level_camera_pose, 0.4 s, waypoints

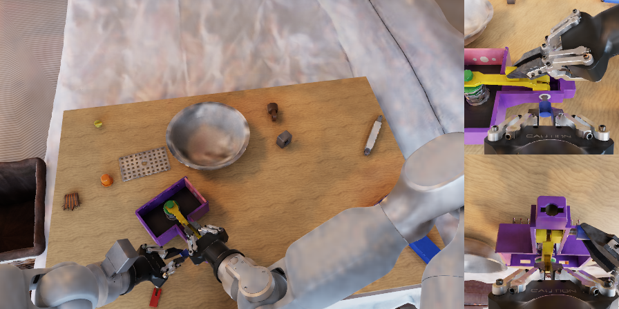R -105 810 316, -55 50 67, -77 1 -64, 9. L -111 840 254, 53 73 44, 64 0 -77, 17. Camera 977, 0 85 53, 100 0 0
R474703329445550567423501436009 L472710313553573544564500423017

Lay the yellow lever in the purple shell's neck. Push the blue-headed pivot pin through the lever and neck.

R474702329445550567423501436000 L473709314553572544564500423002
